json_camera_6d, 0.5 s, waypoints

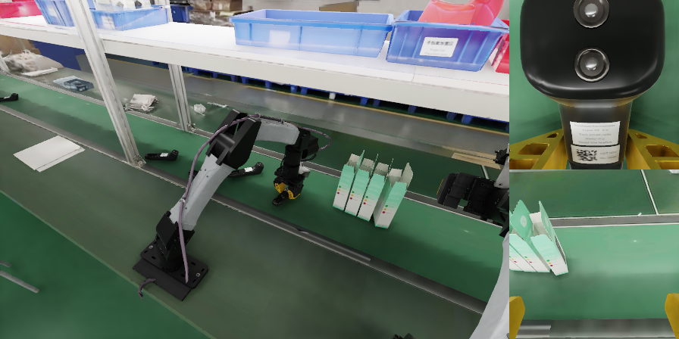R 432 57 469, 39 -2 92, 88 31 -37, 94. L 118 87 910, -5 82 57, 74 41 -53, 35. Camera 636, 0 -80 -61
{"right": {"position": [0.432, 0.057, 0.469], "rotation": [0.279, -0.951, -0.135, 0.877, 0.310, -0.367], "gripper": 0.094}, "left": {"position": [0.118, 0.087, 0.910], "rotation": [0.674, -0.397, 0.623, 0.737, 0.414, -0.533], "gripper": 0.035}}

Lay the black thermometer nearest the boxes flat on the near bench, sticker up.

{"right": {"position": [0.432, 0.057, 0.469], "rotation": [0.279, -0.951, -0.135, 0.877, 0.309, -0.367], "gripper": 0.094}, "left": {"position": [0.110, 0.107, 0.824], "rotation": [0.604, -0.474, 0.641, 0.797, 0.362, -0.483], "gripper": 0.024}}
